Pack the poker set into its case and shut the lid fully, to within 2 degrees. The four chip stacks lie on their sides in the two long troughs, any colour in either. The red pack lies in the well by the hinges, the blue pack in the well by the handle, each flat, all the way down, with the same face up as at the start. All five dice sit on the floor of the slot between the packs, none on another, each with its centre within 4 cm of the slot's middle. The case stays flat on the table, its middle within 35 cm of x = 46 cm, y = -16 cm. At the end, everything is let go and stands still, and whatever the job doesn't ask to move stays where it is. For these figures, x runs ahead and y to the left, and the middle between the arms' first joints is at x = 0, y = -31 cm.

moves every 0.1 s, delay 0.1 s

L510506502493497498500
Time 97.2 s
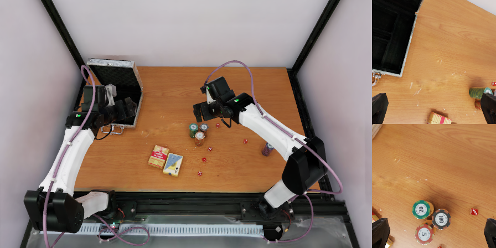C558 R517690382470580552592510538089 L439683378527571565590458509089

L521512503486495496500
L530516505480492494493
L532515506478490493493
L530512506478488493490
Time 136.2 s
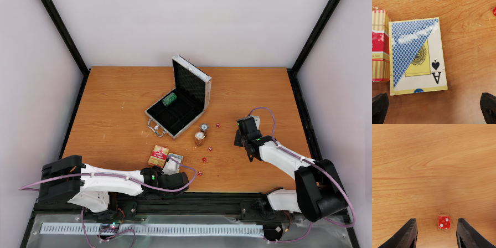C558 R563723370513578561598500479036 L484728329520582554594500466088

R507503500501503498500 L486494516508490499500
R507503500500503499500 L486495516507490499500
R507503499500503498500 L487494516508490499500
R507503499500503498500 L487494516508490499500
R507503499500503498500 L486494516508490499500
R507503499500503498500 L487494516508490499500
R507503499500503498500 L486494516508490499500
R507503499500503499500 L486494516507490499500
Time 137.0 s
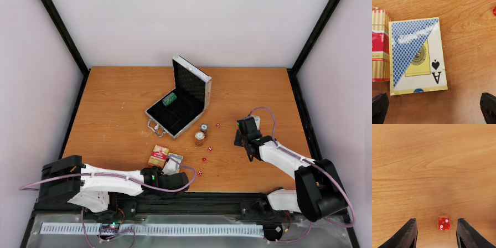C558 R563723371514578562598500478036 L484728329520582554594500466088

R506504498 L487494516507490499500
R504503499 L487494516508490499500
R502502499 L487494516508490499500
R501501500 L487494516508490499500
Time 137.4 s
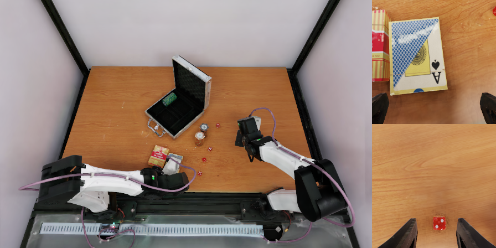C558 R564724370515578561597499477036 L484728329520582554594500466088

L487494516507490499500
L486494516508490499500
L488494514507491499500
L489494513507491499500
L490494513506491499500
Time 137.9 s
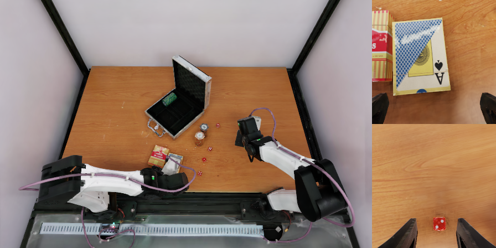C558 R564724370515577561597500476036 L483728329519581555594500467088

L490494513506492499500
L490494513506492499500
L490494513506492499500
L490494513506492499500
R502505501500499499500 L488494513506492499500
R503511502 L486494514506492499500
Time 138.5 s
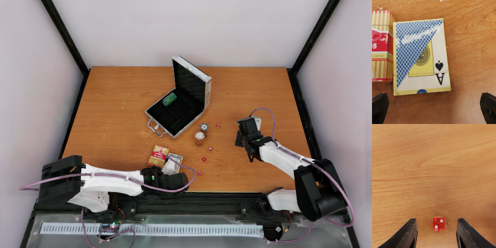C558 R564724370516577561597500476036 L483728329519581555595500468088

R503518503500498499500 L485494515506491499500
R502521504 L484493515506491499500
R499517505501496500500 L484492516506491498500
R496511506502496501500 L482492517506491499500
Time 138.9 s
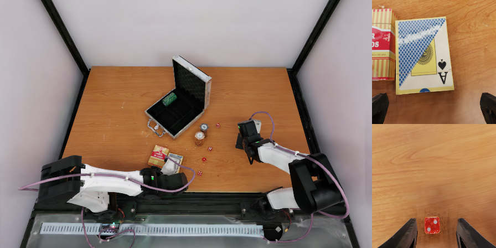C558 R566731369518579559597498474036 L482728329518581555595500468088

R495503507503496502500 L481493517506491499500
R494499506503496502500 L482493516506491499500
R494498504502496502500 L482494515506491500500
R494499502500496501500 L483494515506491500500
